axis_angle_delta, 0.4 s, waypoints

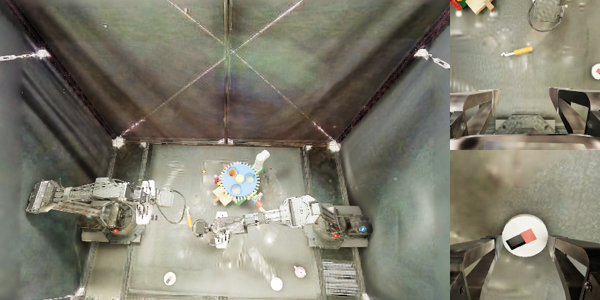R -42 4 19, 0 -2 -100, 100 0 0, 49. L 3 254 276, 0 -28 -96, -100 -1 0, 57. Camera -223 0 1250, 44 0 -90, 2 -100 1

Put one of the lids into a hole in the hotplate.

right position: 2.0 -1.1 8.7; rotation: 0.20 0.05 -0.98 23.6; gripper: 0.7
left position: 0.0 0.1 0.0; rotation: 0.75 0.66 -0.01 0.4; gripper: 5.7
